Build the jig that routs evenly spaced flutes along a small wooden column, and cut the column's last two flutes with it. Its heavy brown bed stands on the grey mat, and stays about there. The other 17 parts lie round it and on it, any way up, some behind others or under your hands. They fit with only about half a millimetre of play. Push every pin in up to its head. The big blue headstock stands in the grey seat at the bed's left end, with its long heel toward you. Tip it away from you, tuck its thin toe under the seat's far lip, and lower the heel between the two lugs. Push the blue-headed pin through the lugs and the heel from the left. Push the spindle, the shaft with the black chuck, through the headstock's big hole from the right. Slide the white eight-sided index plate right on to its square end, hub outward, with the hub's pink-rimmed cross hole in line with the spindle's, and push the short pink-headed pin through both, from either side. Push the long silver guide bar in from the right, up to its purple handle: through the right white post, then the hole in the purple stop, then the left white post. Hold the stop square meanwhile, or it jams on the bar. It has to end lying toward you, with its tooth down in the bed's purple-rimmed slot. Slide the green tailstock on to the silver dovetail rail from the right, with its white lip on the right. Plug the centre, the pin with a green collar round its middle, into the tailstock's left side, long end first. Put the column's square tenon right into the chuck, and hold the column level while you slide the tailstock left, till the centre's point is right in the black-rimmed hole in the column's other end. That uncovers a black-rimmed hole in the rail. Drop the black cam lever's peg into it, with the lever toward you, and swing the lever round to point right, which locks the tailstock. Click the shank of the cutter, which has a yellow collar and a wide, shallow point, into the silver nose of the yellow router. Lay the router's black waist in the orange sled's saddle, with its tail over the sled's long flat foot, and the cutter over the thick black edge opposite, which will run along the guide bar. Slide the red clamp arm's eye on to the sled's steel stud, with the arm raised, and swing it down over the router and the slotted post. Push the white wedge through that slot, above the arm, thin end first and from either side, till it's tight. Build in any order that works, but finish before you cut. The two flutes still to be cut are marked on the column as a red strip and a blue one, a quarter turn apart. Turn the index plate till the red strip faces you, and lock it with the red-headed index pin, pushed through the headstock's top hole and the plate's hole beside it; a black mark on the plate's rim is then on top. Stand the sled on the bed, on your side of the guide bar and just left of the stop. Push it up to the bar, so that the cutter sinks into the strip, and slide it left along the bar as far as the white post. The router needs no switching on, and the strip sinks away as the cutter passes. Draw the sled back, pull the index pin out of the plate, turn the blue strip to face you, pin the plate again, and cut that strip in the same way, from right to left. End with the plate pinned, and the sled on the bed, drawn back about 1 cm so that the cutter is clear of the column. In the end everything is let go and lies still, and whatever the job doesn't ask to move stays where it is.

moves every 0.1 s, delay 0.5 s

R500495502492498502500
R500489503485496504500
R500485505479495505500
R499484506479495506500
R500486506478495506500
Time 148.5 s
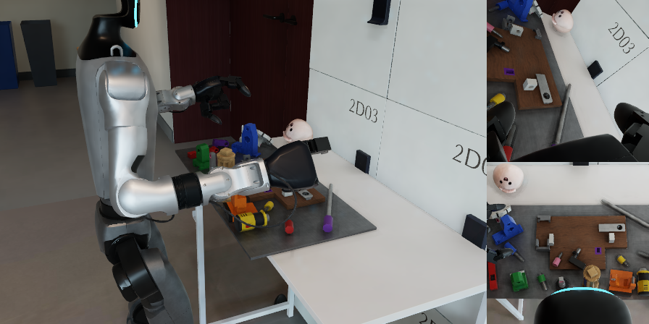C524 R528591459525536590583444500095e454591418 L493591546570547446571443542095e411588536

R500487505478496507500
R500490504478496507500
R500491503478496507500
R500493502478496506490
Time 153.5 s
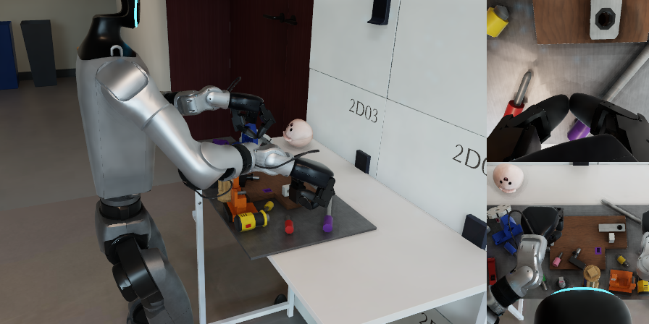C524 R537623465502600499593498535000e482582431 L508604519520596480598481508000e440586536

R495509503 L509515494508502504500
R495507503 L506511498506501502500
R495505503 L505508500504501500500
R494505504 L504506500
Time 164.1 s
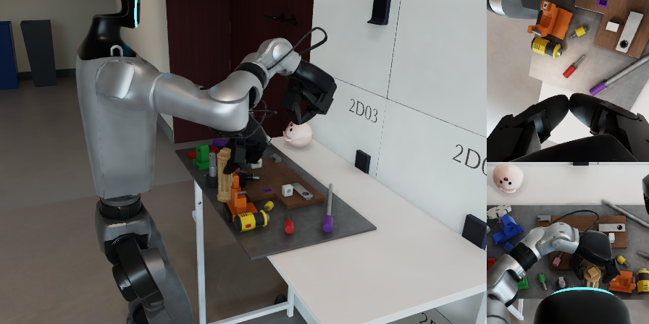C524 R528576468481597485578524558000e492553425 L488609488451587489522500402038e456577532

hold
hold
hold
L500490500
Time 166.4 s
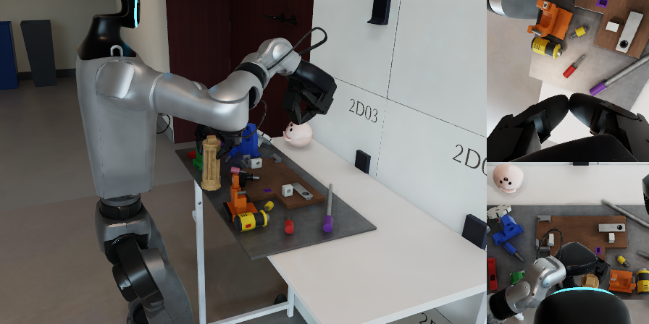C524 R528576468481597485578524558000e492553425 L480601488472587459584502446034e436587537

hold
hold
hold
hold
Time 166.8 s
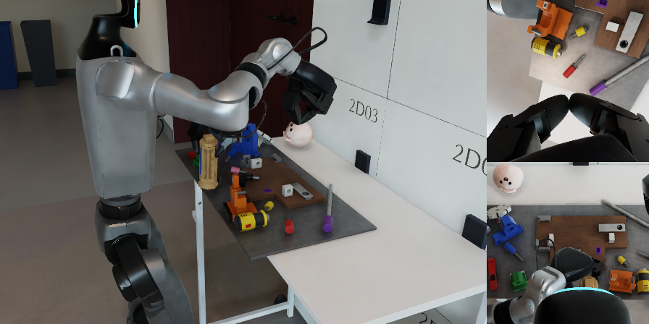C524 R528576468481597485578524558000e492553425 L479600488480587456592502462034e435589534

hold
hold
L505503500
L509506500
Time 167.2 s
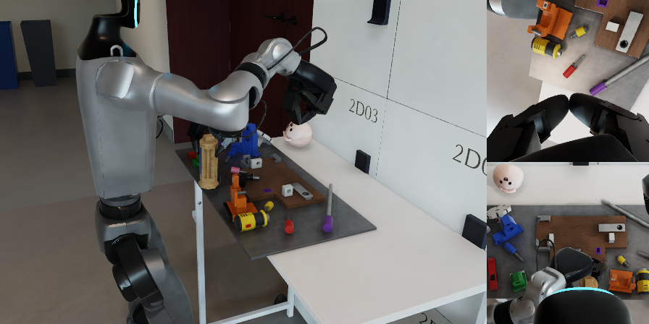C524 R528576468481597485578524558000e492553425 L479600488481588456593501462034e435589534

L511508500500500499490
L510507500
L509506500
L508506500
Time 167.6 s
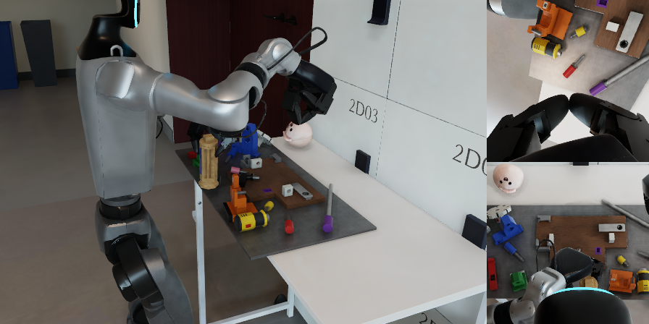C524 R528576468481597485578524558000e492553425 L479600488482588456593501462034e435589534

L508505500500500499490
L508505500
L506503500
L503501500
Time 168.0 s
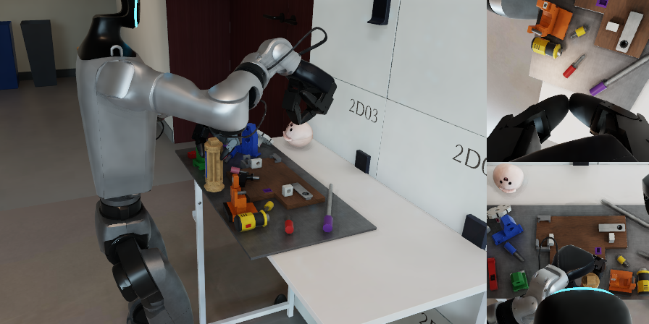C524 R528576468481597485578524558000e492553425 L482602488483588457593499462034e435590533

hold
hold
hold
hold
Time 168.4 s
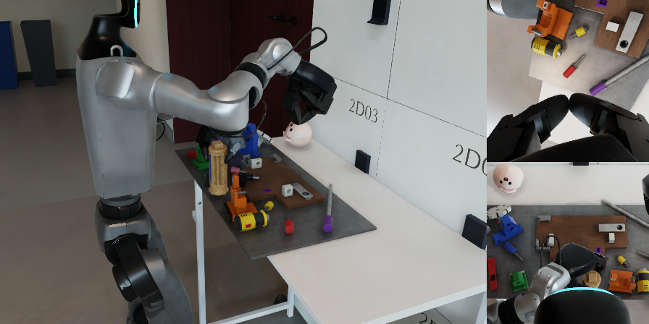C524 R528576468481597485578524558000e492553425 L484604487484589457593498462034e435590533

hold
L501503501
L501506501
L501508501
L501510501
L500507501
L500507501
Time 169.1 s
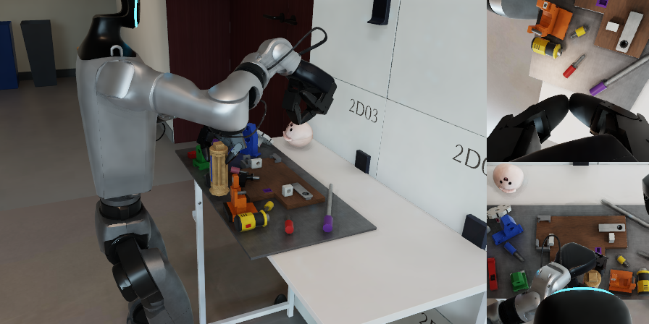C524 R528576468481597485578524558000e492553425 L484605487484589456593499462034e435590533

L499507500
L499506501
L499503500
L499502500
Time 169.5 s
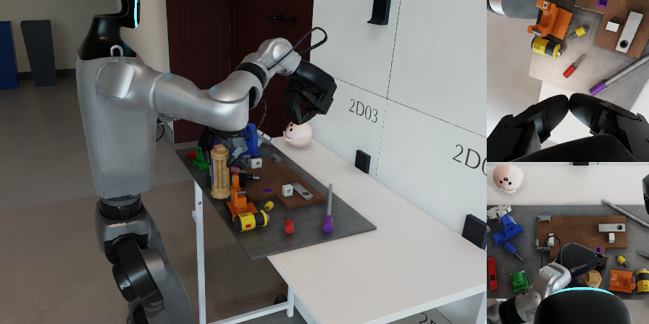C524 R528576468481597485578524558000e492553425 L485607487484589456593498462034e434590532

L499502500
L499502501
L498501500
hold
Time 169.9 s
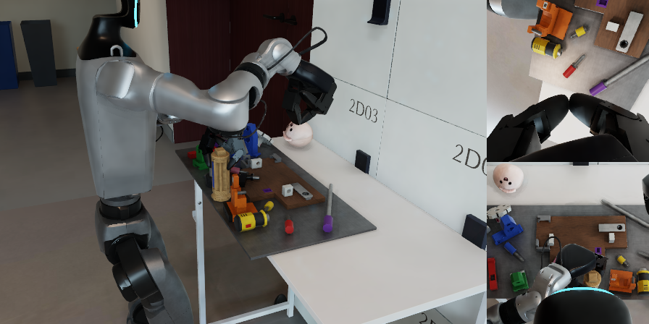C524 R528576468481597485578524558000e492553425 L485608487484589456593498462034e434591532

hold
hold
hold
hold
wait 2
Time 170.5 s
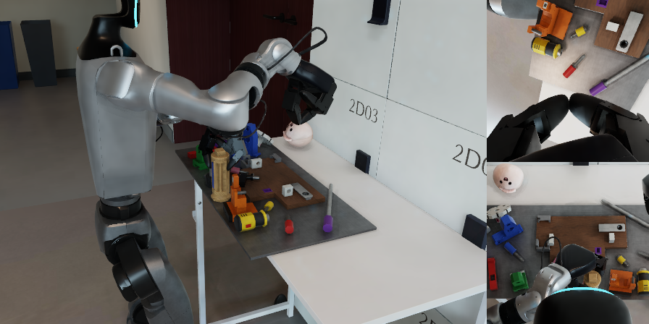C524 R528576468481597485578524558000e492553425 L485609488484588456593498462034e434591532

Re499485497
Re498471496
R498504499e496461496
R496511498499500505500e494462500
R498510495499502504500e492459503
R500508493499503503500
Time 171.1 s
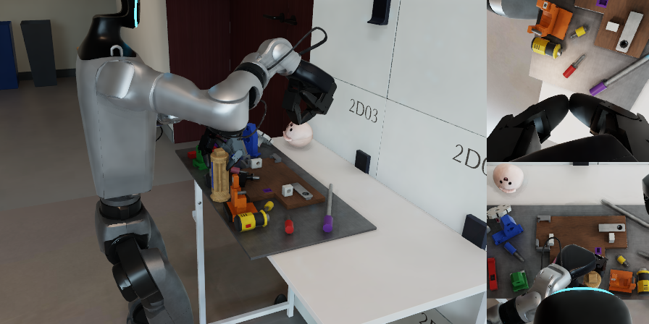C524 R528575468482597485578523558000e492552425 L485608487484588456593498462034e433591532

R501506491500505502500
R504500493501505499500
R504492498502503497500
R503493499501501497500
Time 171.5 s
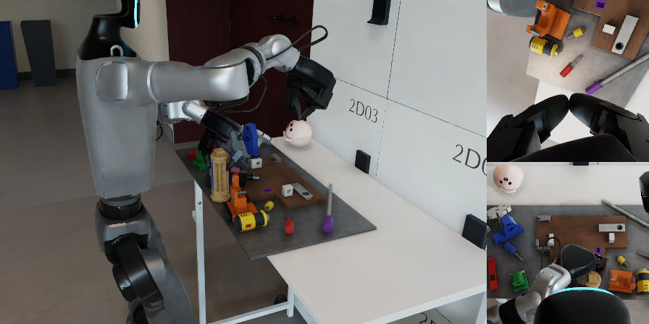C524 R528574470484597484576523561000e492541425 L485609487484588456593498462034e433591532

R501496500
R501498500
hold
R500498500
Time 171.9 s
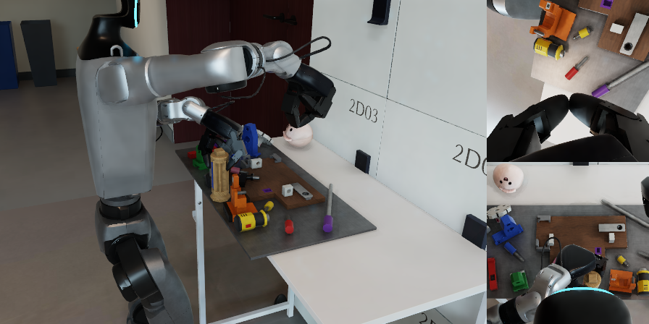C524 R527577468480597484578526558000e491536425 L485609487484588456593498462034e433591532

hold
hold
hold
hold
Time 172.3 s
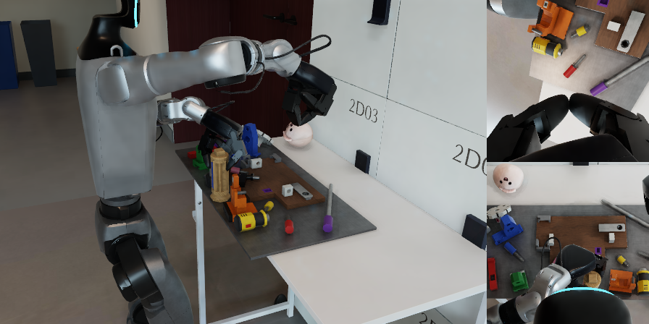C524 R528577468481597484578525558000e490535425 L485609487484588456593498462034e433591532

L500500500500499499530
L500500500500499499530
L501500500500500499525
L501500500500500500517
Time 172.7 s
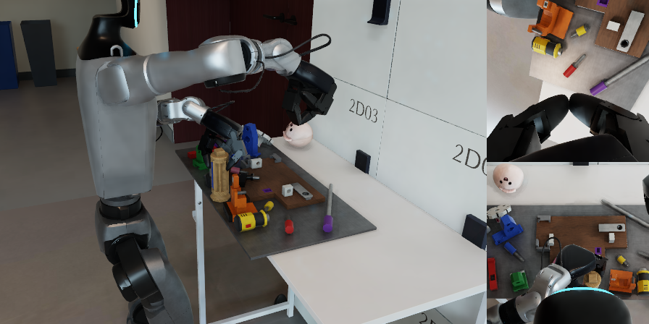C524 R528576468481597484578524558000e490535425 L485609487484588456593498462034e433591532

L500501500500500500512
L500501500500500500509
L500501500500500500507
L500501500500500501506
L500501500500500501505
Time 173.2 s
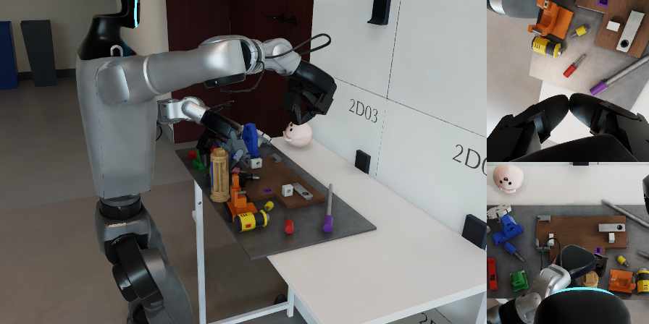C524 R528576468481597484578524558000e490535425 L485608488485589456593497463049e433591532

L500500500500500500505
L502488506
L504477512
L506467516
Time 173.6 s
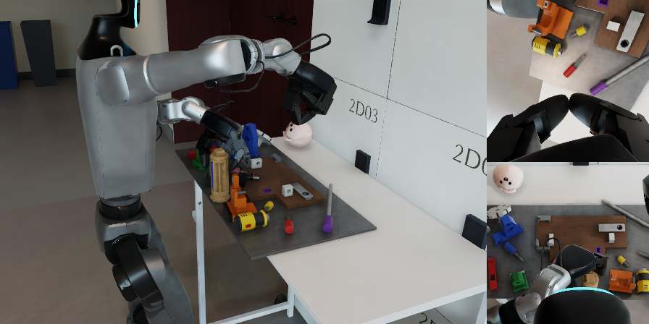C524 R528576468481597484578524558000e490535425 L485608488485589456593497463054e433591532

L506465517
L507474526503501498505
L508484535507502496505
L507492530507502496505
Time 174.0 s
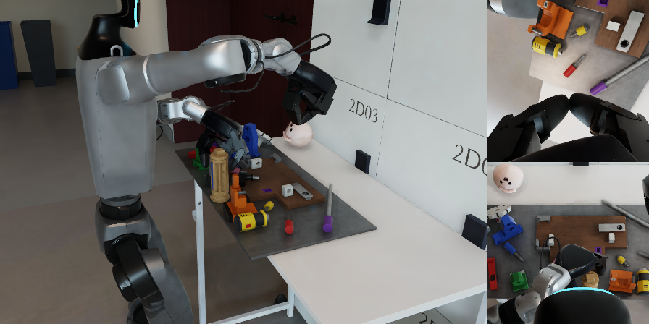C524 R528576468481597484578524558000e490535425 L485607489484589457593498462055e434590533

L509495531508503494507
L511498535510503493507
L512500543513504492507
L509499528508503494506
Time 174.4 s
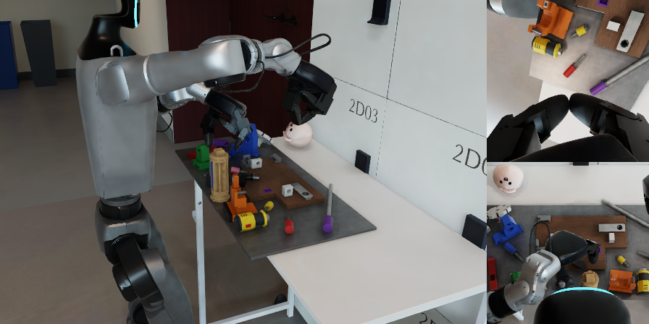C524 R528576468481597484578524558000e490535425 L487598496485590459592498462055e436586538

L509498528508503494507
L510498533509503493507
L511499543513503492506
L509497530508502493505
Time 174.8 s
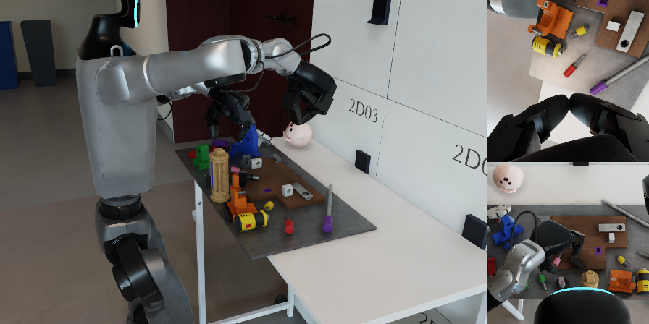C524 R528576468481597484578524558000e490535425 L490598510489596473590498457057e433580544

L509497530508502493507
L511497535510502492507
L512498545513502492507
L509497531509501494506
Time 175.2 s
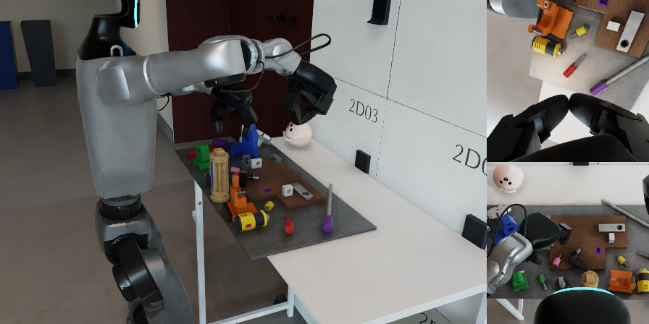C524 R528576468481597484578524558000e490535425 L492599519493598483588498453059e430576548

L508497532509502494506
L509497535510502493506
L510497541512502492505
L507498530508501494505
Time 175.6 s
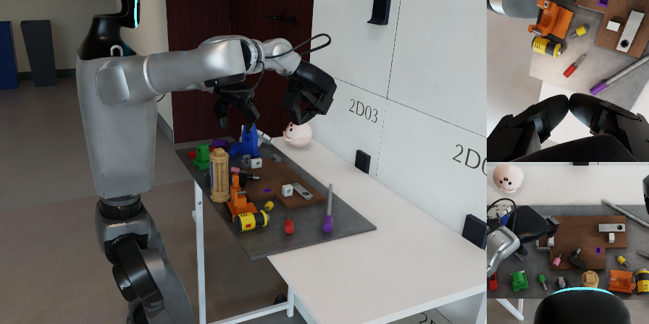C524 R528576468481597484578524558000e490535425 L494600529499600494586498449061e429573550

L506497525507501495505
L506496523506500496505
L506495523506500496500
L505496521505500496500
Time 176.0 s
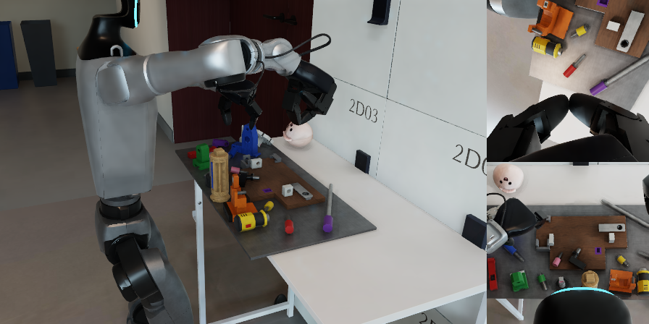C524 R528576468481597484578524558000e490535425 L497601540506600505584498445062e429569552

L504495518505500496500
L504494516504499496500
L504494515504499497500
L504493515503499497500
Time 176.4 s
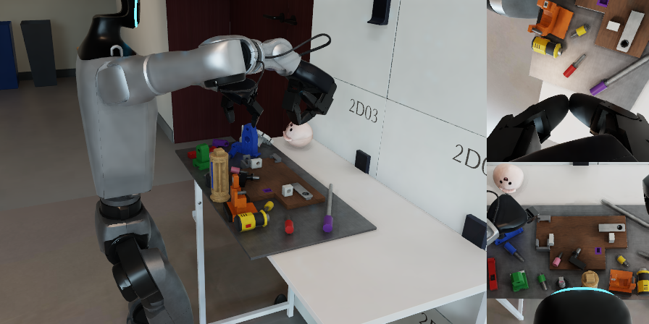C524 R528576468481597484578524558000e490535425 L499602548510599514582500442063e430568552

L504493515503499497500
L504494512502499497500
L503493510502498497500
L503493507501498497500
